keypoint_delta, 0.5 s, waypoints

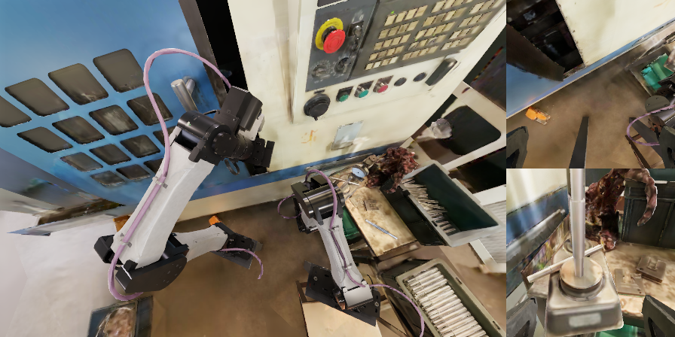R 235 779 211, 84 22 50, 52 -4 -85, 72. L -73 418 259, 14 90 41, 95 0 -32, 90. Camera 894, -15 89 43, 99 17 0

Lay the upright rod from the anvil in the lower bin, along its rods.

R565499549498499501496504511
